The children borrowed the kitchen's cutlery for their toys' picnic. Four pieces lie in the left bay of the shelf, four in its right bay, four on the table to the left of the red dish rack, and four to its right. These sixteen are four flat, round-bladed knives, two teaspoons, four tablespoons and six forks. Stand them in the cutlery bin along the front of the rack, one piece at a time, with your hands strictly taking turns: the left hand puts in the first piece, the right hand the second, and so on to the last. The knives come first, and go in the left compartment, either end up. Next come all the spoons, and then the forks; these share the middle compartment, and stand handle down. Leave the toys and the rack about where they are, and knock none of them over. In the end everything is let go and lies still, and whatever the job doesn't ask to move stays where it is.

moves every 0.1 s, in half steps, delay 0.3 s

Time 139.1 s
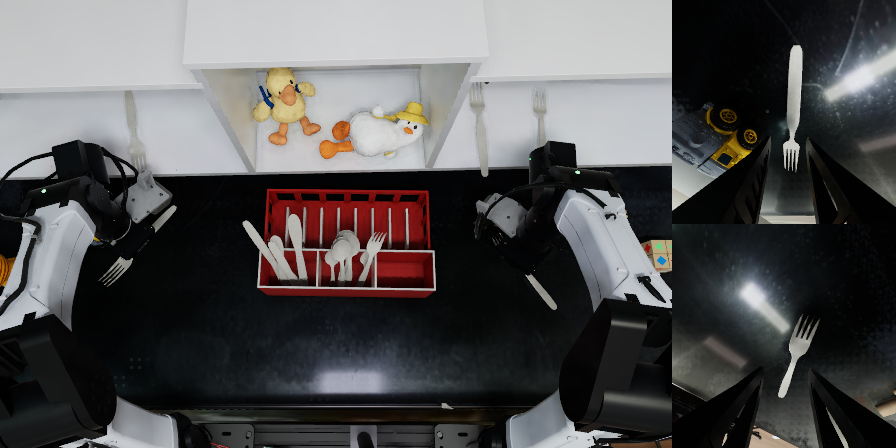C575 R572704293507599485569506572042 L404701302487599510578516439035

R503484517505504493500
R501484516505502493500
R500488514503502495500
R498494506
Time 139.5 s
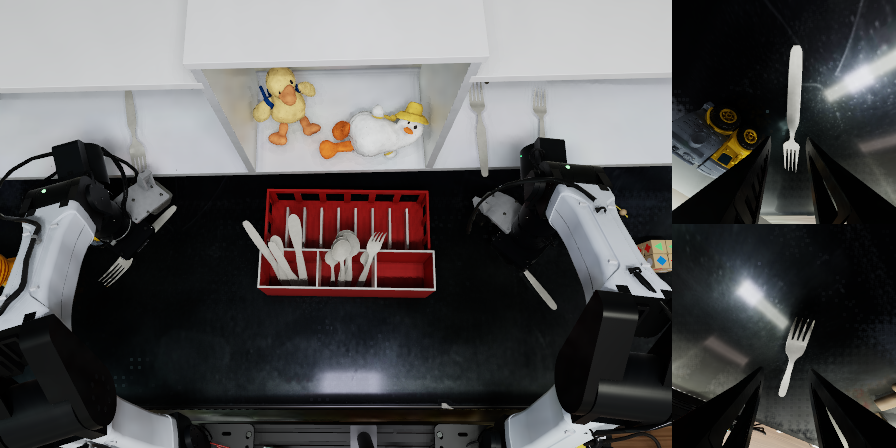C575 R573704294510598485572503570042 L404701302487599510578516439035

R498498503
hold
hold
hold
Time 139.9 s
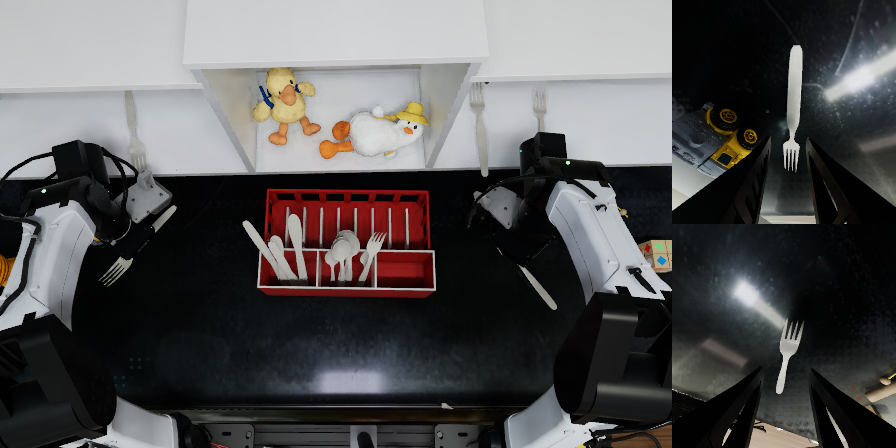C575 R573702295512598486572501569042 L404701302487599510578516439035

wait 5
R494500513508514506500
R486500527515530513500
R487504523514528512500
R490510518512520511500
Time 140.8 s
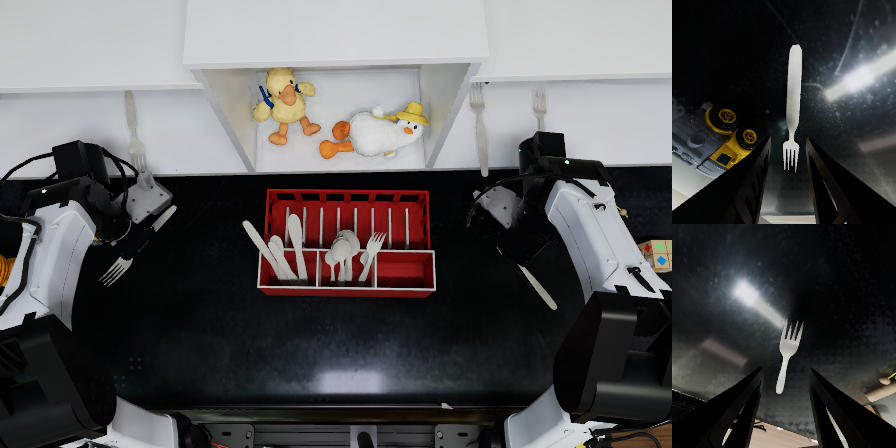C575 R573702296512598486573501569042 L404701301488599510578516439035

R492526504504510508500
R495540494503506507500
R495552482498504506500
R496558473494504505500
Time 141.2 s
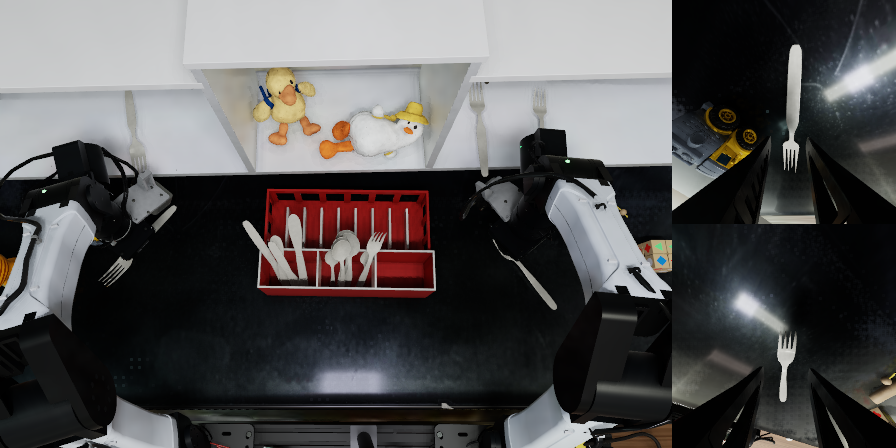C575 R572703300508599492579498561042 L404701301488599510578516439035

R495550475494504505500
R496544478494504505500
R496532481495504504500
R496526481495502504500
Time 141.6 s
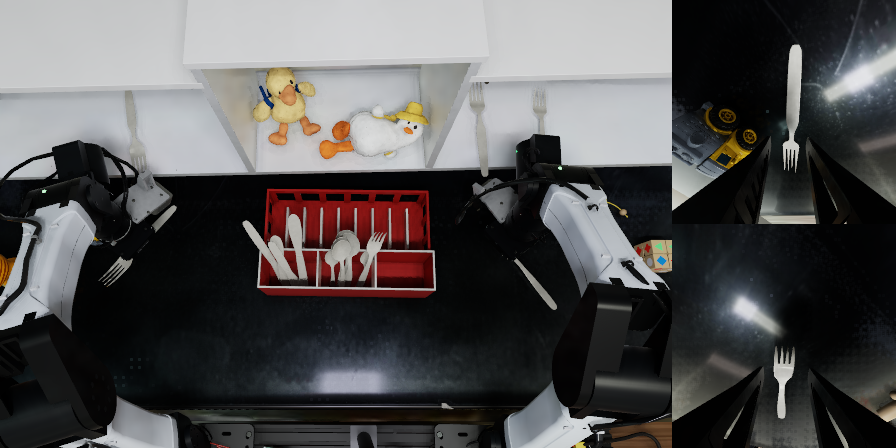C575 R571709300508599493579498561042 L404701301488599510578516439035

R496520481497502505500
R498518482497502505500
R498516482497502505495
R498514482497502505495
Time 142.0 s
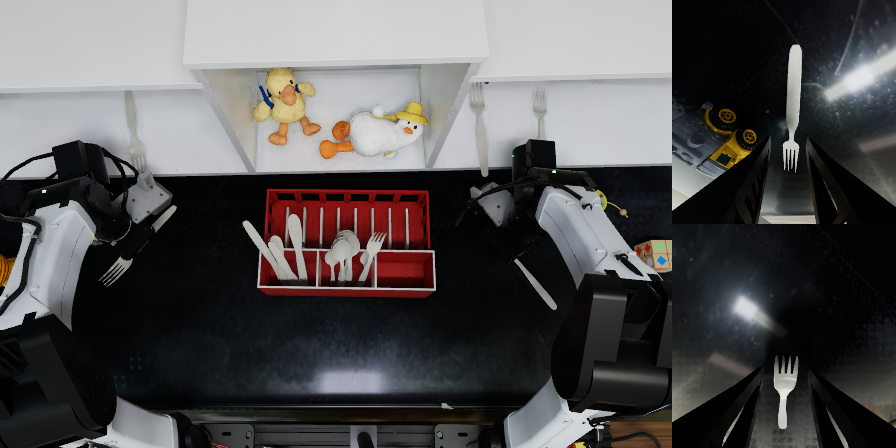C575 R571712299508599493580498561042 L404701301488599510578516439035

R498514482497502505491
R497514483497502505491
R499510484496502502491
R502510487496502502491
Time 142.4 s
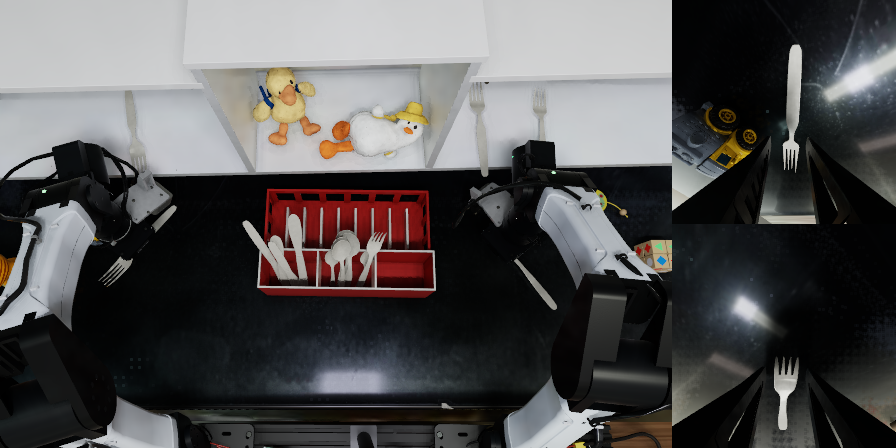C575 R571712299507600493580499561035 L404701301488599510578516439035

R503510488497502501491
R503508488497502501491
R506494492497502501491
R506478495497502501495
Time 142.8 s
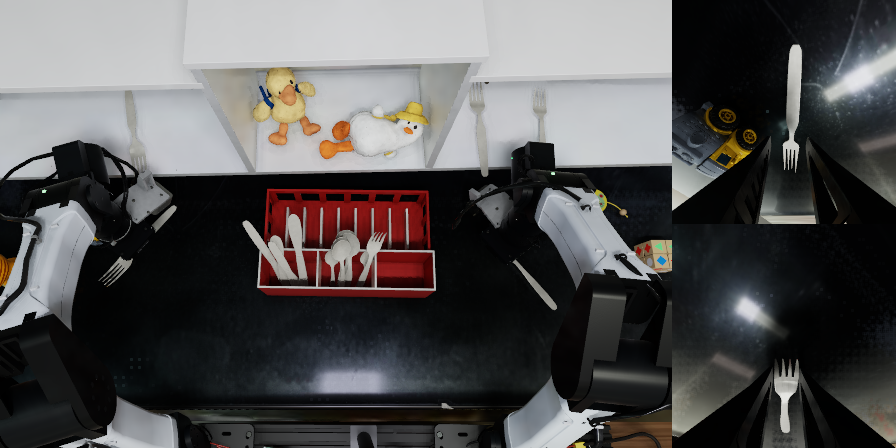C575 R570712299506600492580500560023 L404701301488599510578516439035

R506460499498502499495
R508442510503502499495
R509436523510502500506
R507436525513502499500
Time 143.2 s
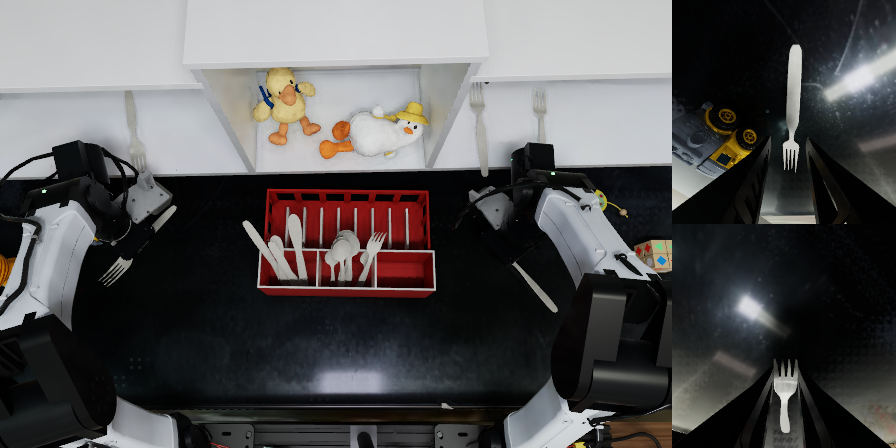C575 R570712296505599488580503560023 L404701301488599510578516439035

R508446520513502499500
R508456520514502497500
R509462518513502499500
R508466517511502498500
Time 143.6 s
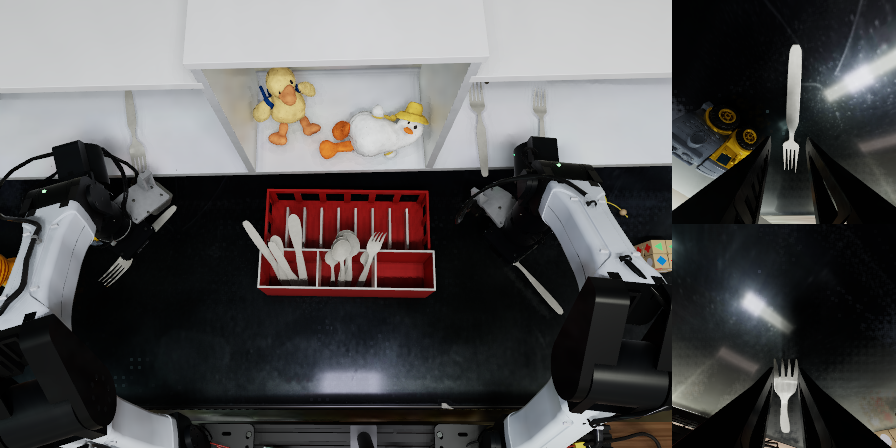C575 R570707296505599486580504560023 L404701301488599510578516439035

R508466517511502498500
R508466517511502498500
R507470515510502500500
R506482509507502500500
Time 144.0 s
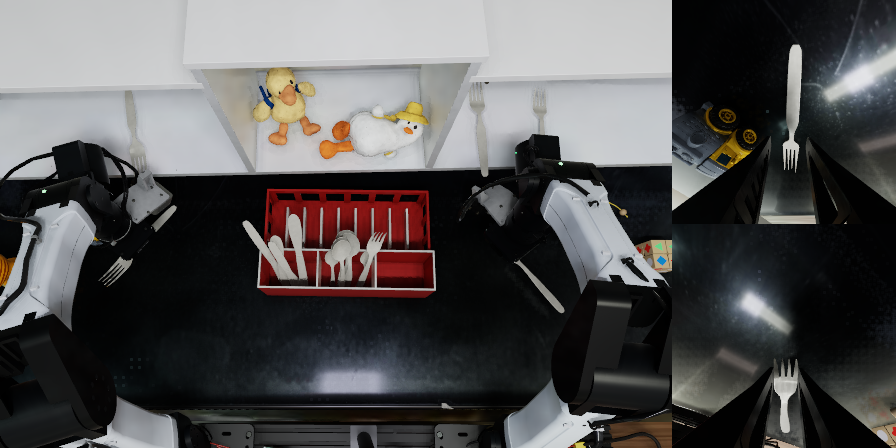C575 R570706297505599487580504560023 L404701301488599510578516439035

R503494502
hold
hold
hold
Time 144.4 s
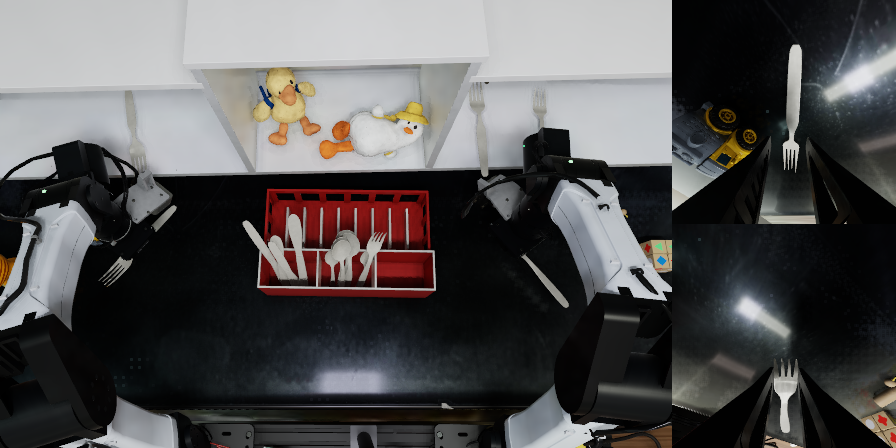C575 R571702299505600492580500560023 L404701301488599510578516439035

R474478499506498492500
R448456501512494486500
R412422500526492479500
R391406496534492475500
R385398484544498479500
R389402477547502481500
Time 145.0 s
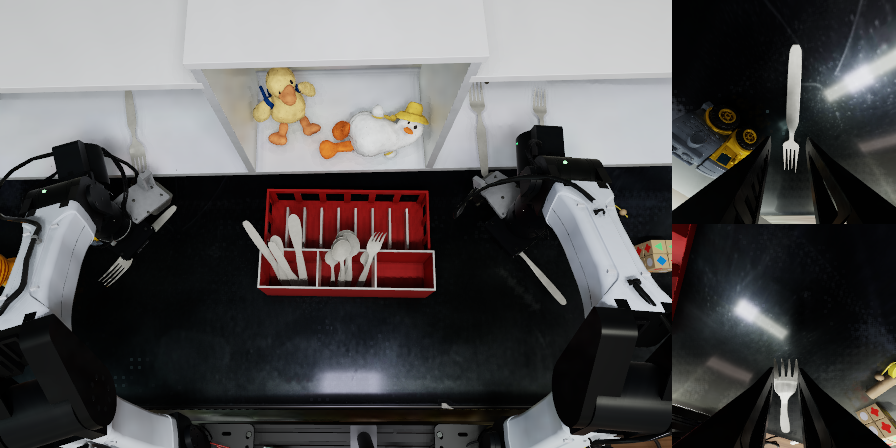C575 R564695301510599500578492562023 L404701301488599510578516439035

R394404471553508490500
R398404471557510498500
R401404471560514512500
R404400470561514520500
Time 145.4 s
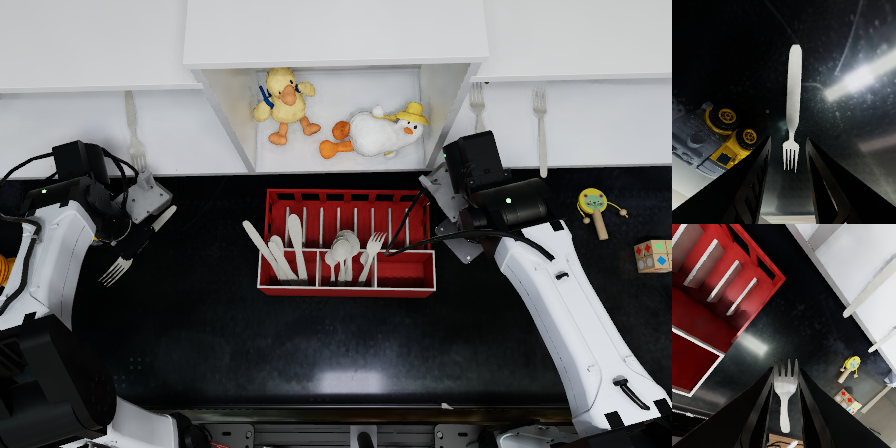C575 R542674299515594530572469561023 L404701301488599510578516439035

R403402465559516534500
R402404462560516544500
R399412460557522558500
R396422460552526569500
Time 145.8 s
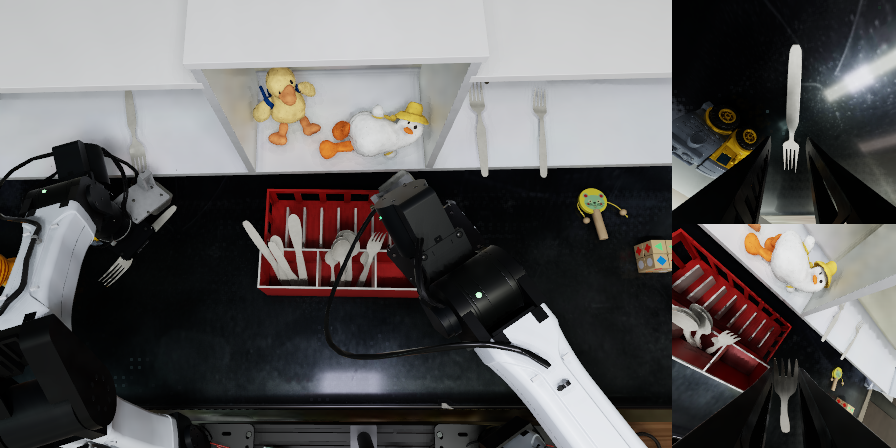C575 R522653294503579562578459548023 L404701301488599510578516439035

R414484484540538569500
R431542508529548564500
R465592522512550542500
R481610524502542526500
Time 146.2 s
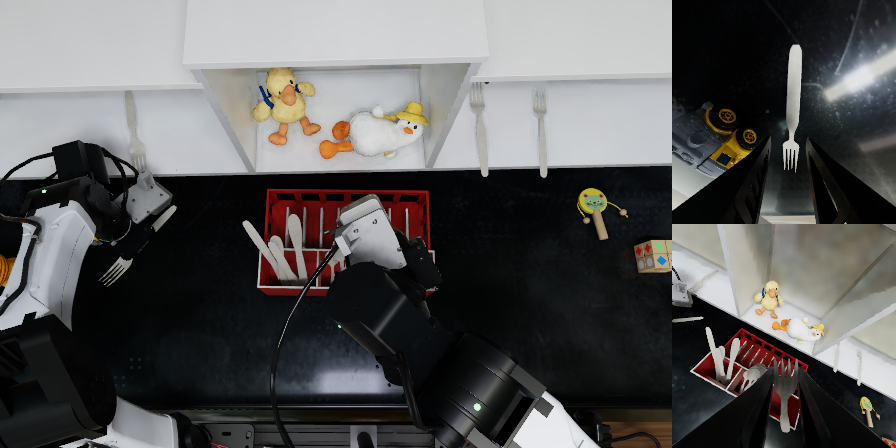C575 R501635288480550585593482532023 L404701301488599510578516439035

R495608514499530512500
R498600503501518503500
R499598494499510497500
R497600491498506492500
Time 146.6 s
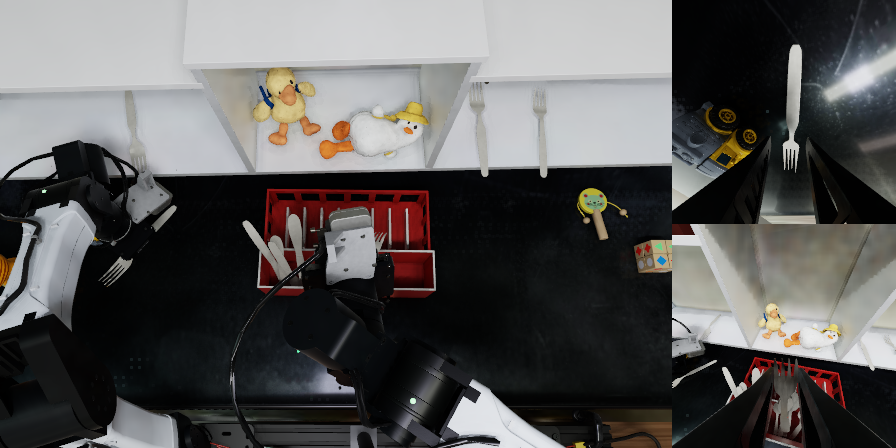C575 R496645292488541591599503512023 L404701301488599510578516439035

R496604488497504491500
R496604488496502488500
R499602487496502488500
R499598487496502488500
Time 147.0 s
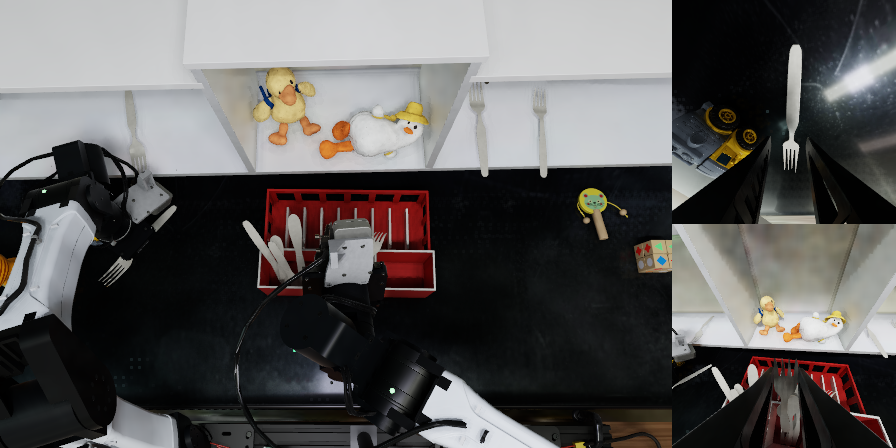C575 R495656292490539592599506509023 L404701301488599510578516439035

R501578488496502488500
R505556489496502488500
R504538491498502492500
R504534491498502492500
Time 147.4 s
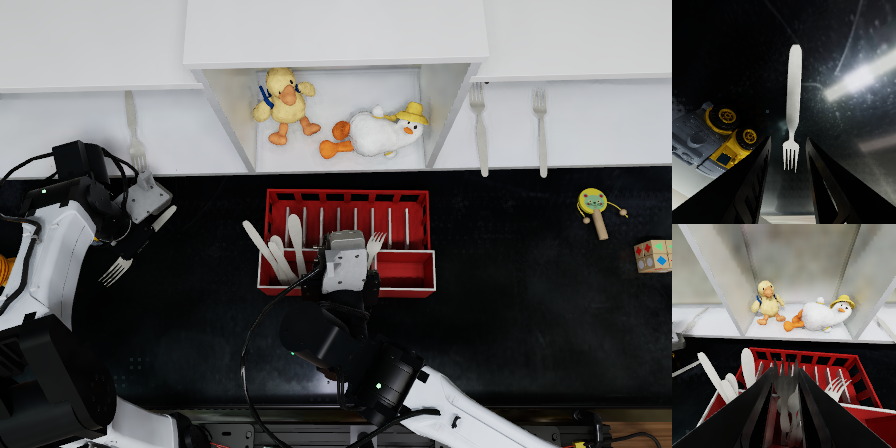C575 R494667292490540591600505508023 L404701301488599510578516439035

R504534491498502492500
R506534492497502491500
R505528493498502492500
R505516496
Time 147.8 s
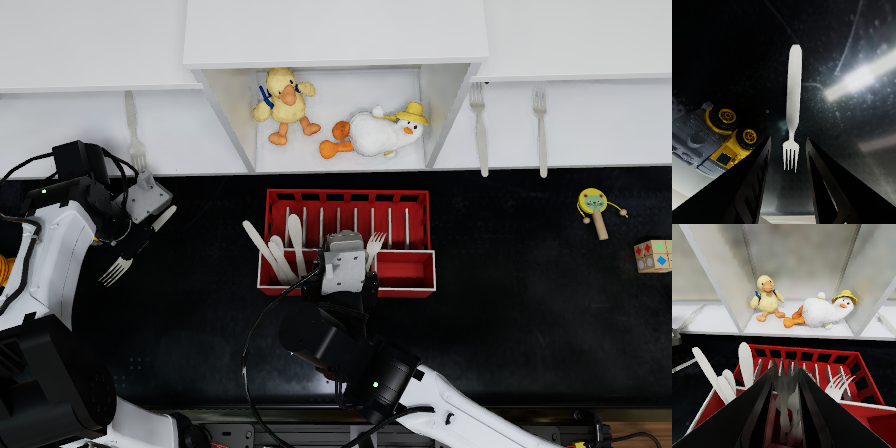C575 R494668291491540591600505508023 L404701301488599510578516439035

R504508498
hold
hold
hold
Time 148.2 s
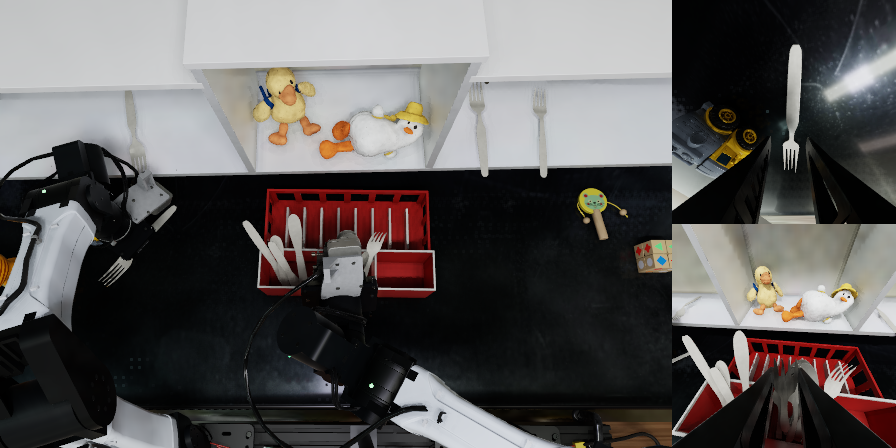C575 R495671291493541591600502507023 L404701301488599510578516439035

hold
R500500500500500500516 L499520502
R498500499500500500516 L501542503
R500484483500498500509 L502554501
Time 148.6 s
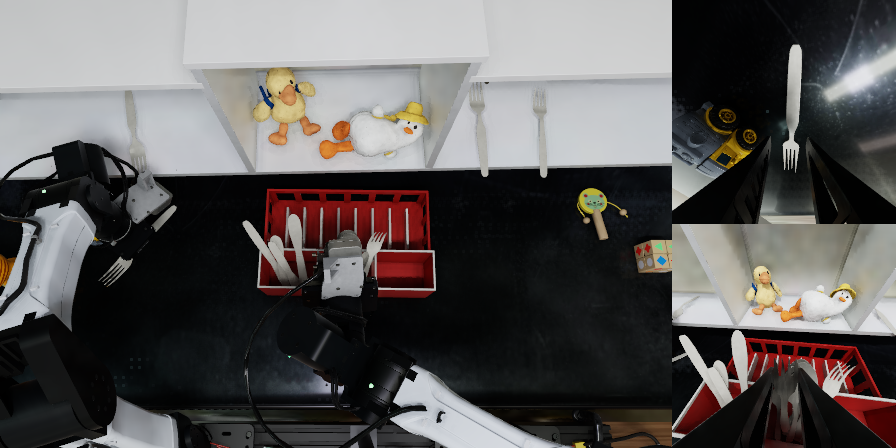C575 R495671291493541591600501507023 L404701301488599510578516439035

R500468464 L502558494
R511432459501502503500 L502558494492498497500
R521392466504508512500 L503556492491498499500
R553380525503520517500 L503546492492498497500
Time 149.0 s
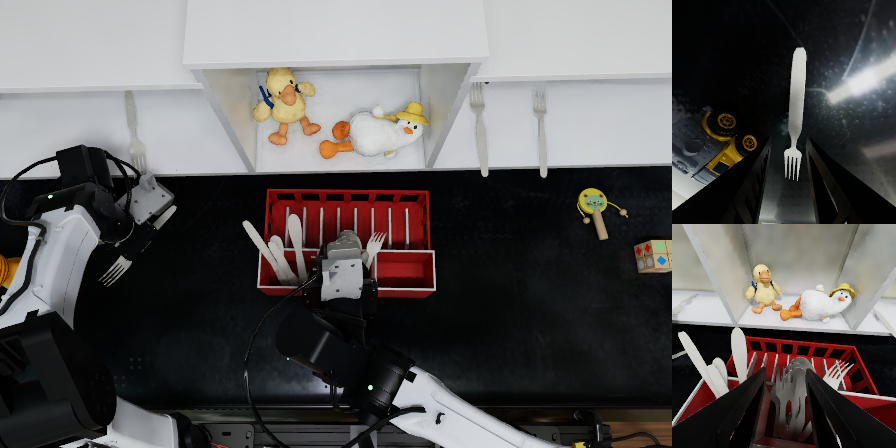C575 R495673288494543590600496508038 L404705303486598513578519440035

R583388574500530517500 L503538492492498497500
R615432605492534509495 L502532494492498497500
R623466611483528503495 L501530496494498498500
R621494603476518500500 L501528496494498498495
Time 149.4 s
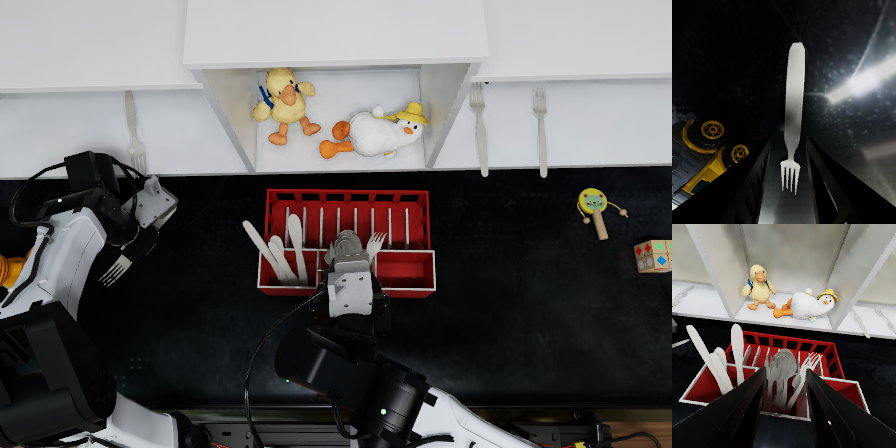C575 R505662288503545589600494500038 L404709302487598512578518440035

R616510599470510498500 L502526494494498498495
R614530593464502500500 L502526494494498498491
R613538590463496501500 L502526494494498498491
R615538584465488508500 L502522494494498498491
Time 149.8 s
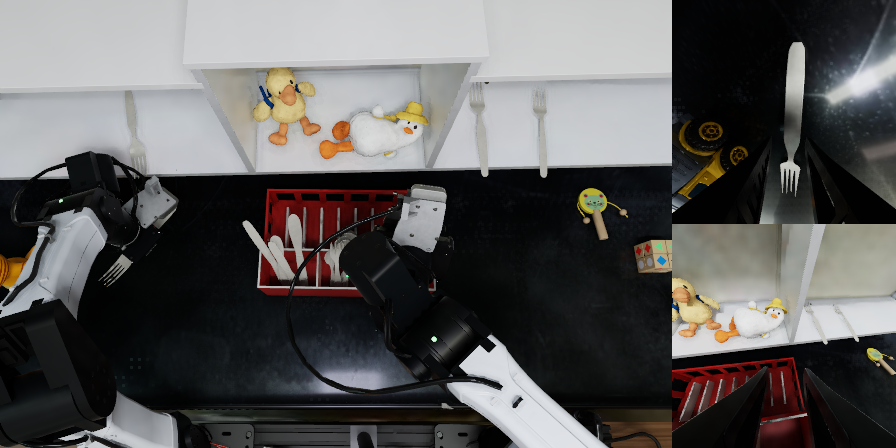C575 R530661306523554581597491478033 L404709302487598512578518440031

R613538583469482510500 L501512496496500499491
R614536581475472515500 L499508497498500499491
R613534583480466518500 L498508499498500499492
R605522584490462522500 L500492500498500499494
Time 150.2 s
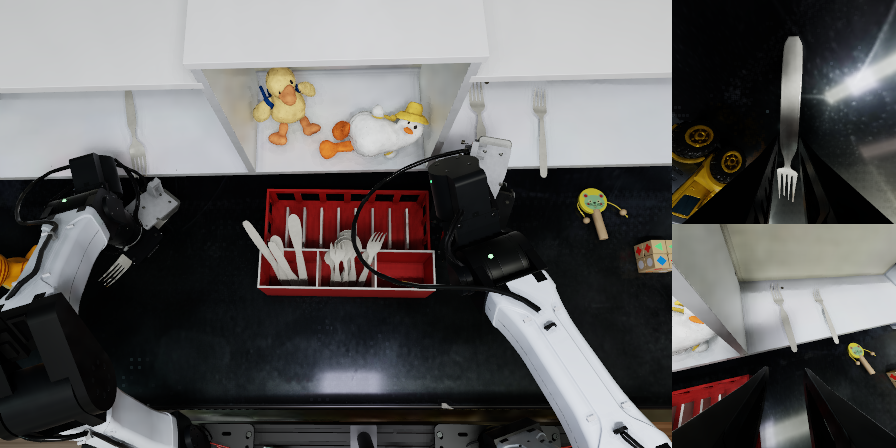C575 R555672319529570566595486473033 L404712302487599510578517440017

R595510587499460523500 L501476503497500501494
R568496578507462522500 L499456504498500499495
R549488570511464520500 L496438509502500501495
R515478549513472513500 L492432522508500503506
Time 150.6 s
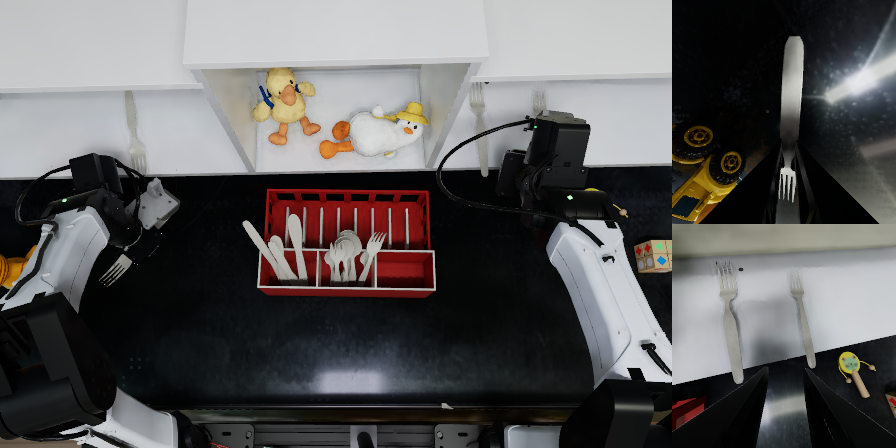C575 R578681330519580557598491480033 L404712301488599510579516440012

R498472535510478510500 L492428526512502503500
R491468523510484507500 L491438523512502503500
R495466521511488505500 L492446522514502505500
R499472516509492504500 L494450523514502505500
